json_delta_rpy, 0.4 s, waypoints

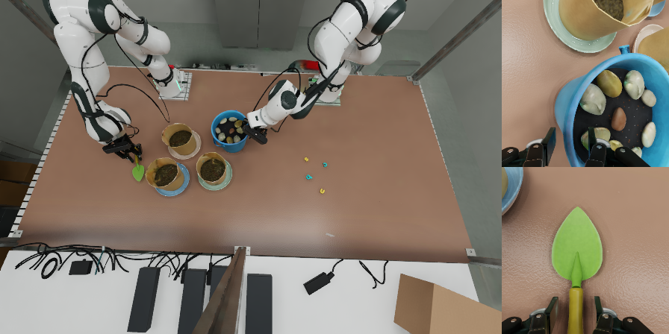R 507 -646 16, 45 14 -88, 31 -95 0, 44. L 406 6 175, -5 -45 -89, -38 -82 43, 41. Camera 875 27 1047, -31 0 -95, -3 100 1

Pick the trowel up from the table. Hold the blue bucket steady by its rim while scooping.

{"right": {"position": {"x": -0.2, "y": 1.8, "z": 0.2}, "rotation": {"roll": 0.2, "pitch": -0.1, "yaw": 0.2}}, "left": {"position": {"x": -0.7, "y": 0.7, "z": 0.0}}}
